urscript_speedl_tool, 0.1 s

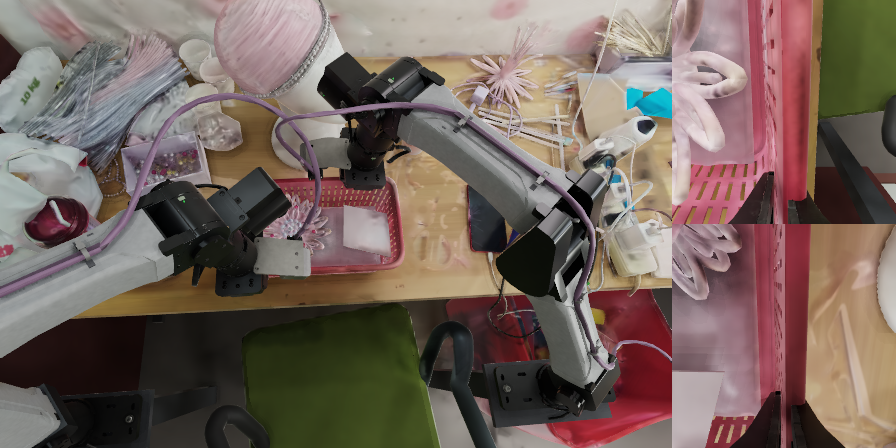R 46 602 309, -18 98 -1, -6 0 100, 4. L -104 604 143, 16 99 0, 5 -1 -100, 6. Camera 723, 3 94 35, 100 -4 0

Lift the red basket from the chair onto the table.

speedl(in_tool([-0.004, 0.000, 0.022, 0.00, 0.00, 0.00]), a=5) # right
rq_move(253) # right
speedl(in_tool([-0.003, 0.004, 0.017, 0.00, 0.00, 0.00]), a=5) # left
rq_move(255) # left
